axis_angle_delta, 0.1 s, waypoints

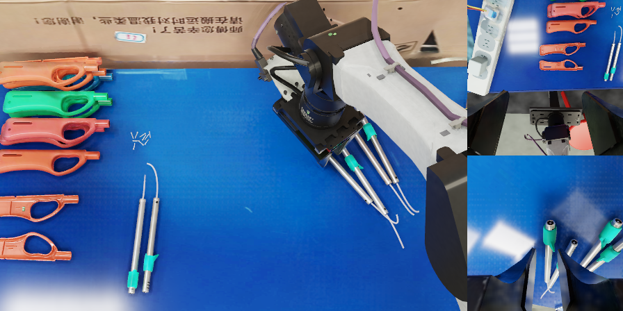R 374 -129 19, 4 2 -100, 66 -75 1, 25. L 273 356 317, 46 1 -89, 1 -100 0, 87. Camera 52 -9 817, 36 2 -93, 5 -100 0

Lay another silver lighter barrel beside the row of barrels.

right position: -0.7 -0.4 -1.7; rotation: -0.43 0.88 -0.20 2.4; gripper: 0.0
left position: 0.0 0.0 0.0
